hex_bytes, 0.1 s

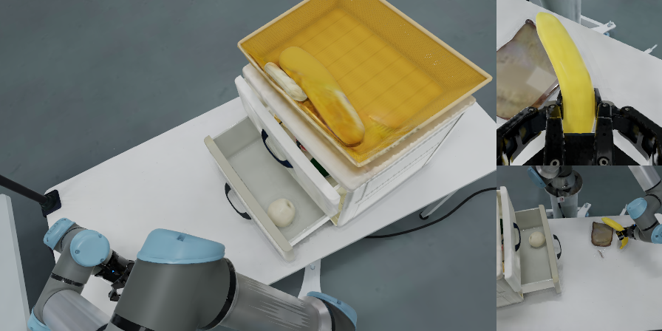R -435 1021 82, 49 78 -38, -61 0 -79, 38. Camera 1053, -14 91 40, 99 15 0

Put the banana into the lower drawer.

8026F872C7C27CC78CFFC
